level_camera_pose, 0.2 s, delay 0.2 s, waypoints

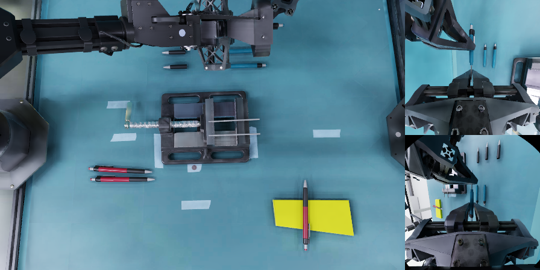R 95 656 380, -32 81 -48, -2 51 86, 9. L 27 669 375, 33 81 48, 3 50 -87, 0. Camera 782, -4 98 22, 100 4 0
R524664345468581452498551586009 L507667344533581548503550413000

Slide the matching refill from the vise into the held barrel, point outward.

R524664345468581451499551586000 L507667343534581548503550413027
